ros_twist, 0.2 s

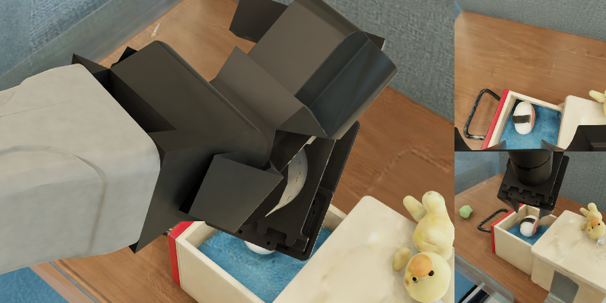R 267 -12 124, 59 23 -78, 28 -96 -6, 44. Camera 23 -181 593, 47 39 -79, 64 -77 0

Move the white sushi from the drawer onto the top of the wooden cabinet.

twist: {linear: {x: -0.007, y: 0.010, z: -0.001}, angular: {x: 0.01, y: -0.03, z: -0.14}}
gripper: {position: 0.050}
